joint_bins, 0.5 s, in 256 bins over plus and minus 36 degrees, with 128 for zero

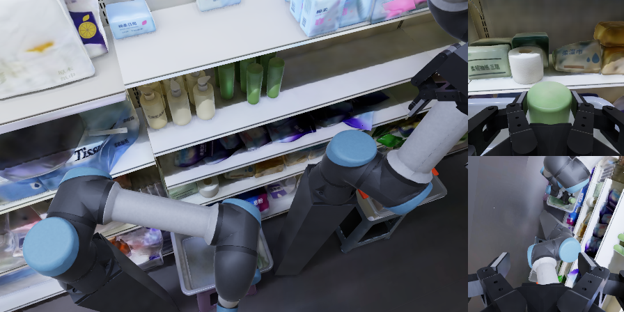R joints -132 -112 66 -40 -95 14, -196 -268 602, 10 -2 -99, 96 27 9, 85. L joints -226 14 79 -134 -28 -142, 149 -103 -470, 95 -7 -31, -8 -100 -1, 51. Camera -327 66 939, 49 -17 -85, -34 -94 0

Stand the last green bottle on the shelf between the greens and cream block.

128 128 128 128 128 128 255 124 120 156 84 140 155 34
